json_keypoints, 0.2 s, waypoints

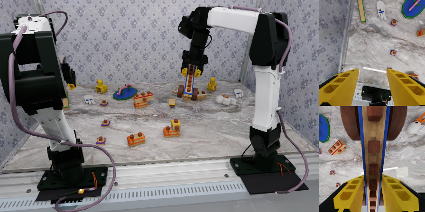R 330 -122 211, 23 9 -97, -25 -96 -15, 31. L 234 376 212, 38 7 -92, 18 -98 0, 58. Camera -441 78 510, 86 -8 -50, -9 -100 0
{"right": {"points": [302.4, -132.6, 327.3, 336.6, -97.4, 214.8, 323.7, -146.4, 207.2]}, "left": {"points": [188.7, 367.1, 323.1, 241.1, 337.3, 212.3, 226.8, 413.9, 212.3]}}

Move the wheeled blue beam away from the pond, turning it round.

{"right": {"points": [303.9, -159.0, 334.1, 334.4, -134.7, 220.2, 337.9, -154.3, 218.7]}, "left": {"points": [191.2, 368.9, 327.5, 243.4, 339.9, 216.4, 226.5, 415.9, 215.9]}}
